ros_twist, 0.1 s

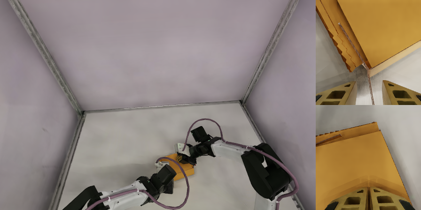R 330 -43 53, 3 73 -68, 100 -3 1, 0. L 226 28 37, 39 -33 -86, -23 -94 25, 23. Camera -41 63 884, 68 -2 -73, -7 -100 -3

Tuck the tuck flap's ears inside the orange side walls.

right_twist: {linear: {x: 0.000, y: 0.000, z: 0.000}, angular: {x: 0.00, y: 0.00, z: 0.00}}
right_gripper: {position: 0.000}
left_twist: {linear: {x: 0.000, y: 0.000, z: 0.000}, angular: {x: 0.00, y: 0.00, z: 0.00}}
left_gripper: {position: 0.022}
